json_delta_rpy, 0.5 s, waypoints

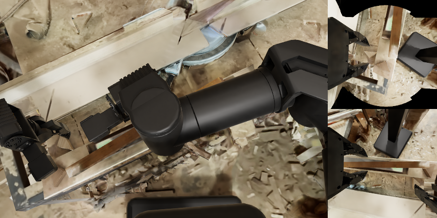R 336 99 145, 1 0 -100, 85 52 0, 56. L 285 373 80, 0 0 -100, -59 80 0, 69. Camera 157 14 846, 28 6 -96, 1 -100 -6

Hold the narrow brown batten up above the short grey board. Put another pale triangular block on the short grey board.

{"right": {"position": {"x": -0.4, "y": 0.2, "z": -0.2}, "rotation": {"roll": 0.1, "pitch": 0.1, "yaw": 0.1}}, "left": {"position": {"x": 8.7, "y": 8.6, "z": -25.7}, "rotation": {"roll": 0.0, "pitch": 0.1, "yaw": -6.4}, "grip": 0.63}}
